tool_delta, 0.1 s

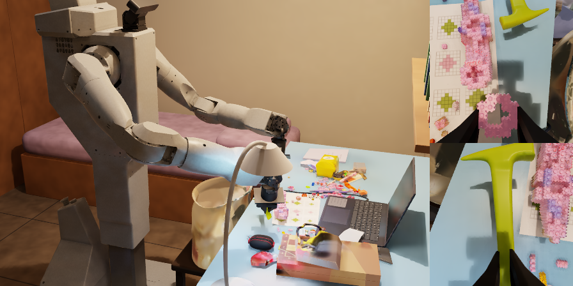R 185 834 1587, -1 89 47, 100 0 3, 9. L 238 801 1801, -13 85 -52, -97 -1 22, 35. Base. Camera 905, 0 34 94, 100 0 0

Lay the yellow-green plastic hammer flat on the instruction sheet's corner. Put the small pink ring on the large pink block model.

R502502506503501494493 L504499506500500500495 B500500500
